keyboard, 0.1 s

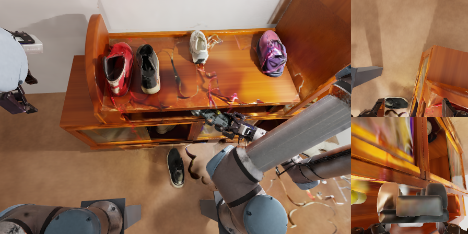R 252 845 371, -80 24 55, -57 0 -82, 72. L -372 429 250, -4 100 -1, -28 0 96, 87. Camera 1420, 2 91 41, 100 -2 0

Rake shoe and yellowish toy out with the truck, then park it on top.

R> a2 w5 e1 x40
